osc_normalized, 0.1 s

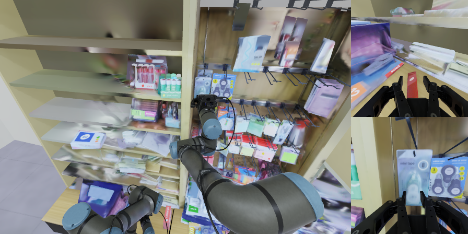R 608 -151 1143, 96 27 0, 27 -96 0, 40. L 409 245 85, 69 55 -48, 63 -78 1, 60. Camera -254 -230 1586, 80 21 -56, 26 -97 0

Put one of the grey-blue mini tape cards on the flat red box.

[-0.048, -0.005, 0.014, 0.000, 0.000, 0.000, 0.99, 0.000, 0.000, 0.000, 0.000, 0.000, 0.000, -0.36]
